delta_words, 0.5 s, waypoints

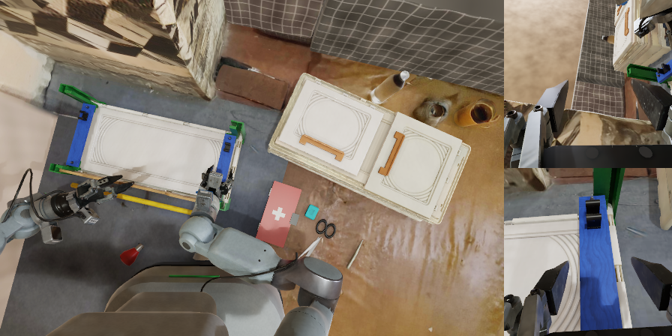R -125 1017 87, 16 71 69, 97 0 -22, 68. L -364 773 33, 93 3 37, 6 97 -22, 67. Camera 1137, -2 100 9, 100 2 0

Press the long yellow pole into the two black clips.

R left 3 up 6 near 5 tipaway 0 open 1 L right 0 close 3
